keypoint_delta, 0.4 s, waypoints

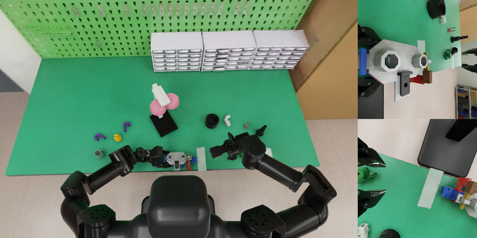R 254 1125 362, -7 100 7, -34 -9 94, 45. L -47 1222 348, 82 57 3, 3 1 -100, 56. Camera 1248, 0 89 45, 100 0 0

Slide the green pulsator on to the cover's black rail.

R551515510477499481537502514 L500500500499500513500500487
